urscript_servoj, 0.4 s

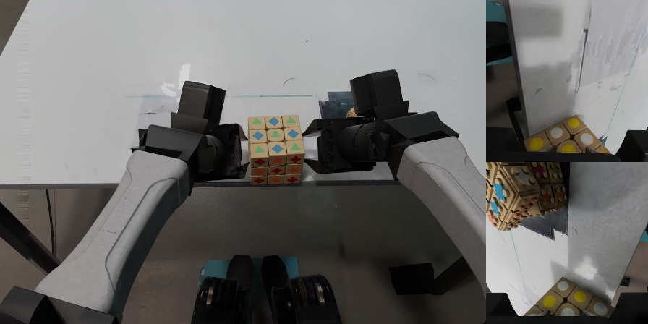R joints 12 127 117 -42 -7 98, 556 -65 57, 57 24 -78, -80 -3 -59, 38. L joints -17 126 115 -41 0 -107, 551 42 57, 59 -17 -79, 80 6 59, 38. Camera 110 48 629, 59 0 -81, -2 -100 -1
servoj([0.2172, 2.2250, 2.0479, -0.7337, -0.1165, 1.7163]) # right
rq_move(123) # right
servoj([-0.2936, 2.1988, 2.0068, -0.7142, -0.0072, -1.8626]) # left
rq_move(125) # left

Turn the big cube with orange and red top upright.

servoj([0.2381, 2.0423, 1.6798, -0.2034, -0.0611, 1.6778]) # right
servoj([-0.3159, 2.0346, 1.6637, -0.1871, -0.0787, -1.7540]) # left
rq_move(123) # left
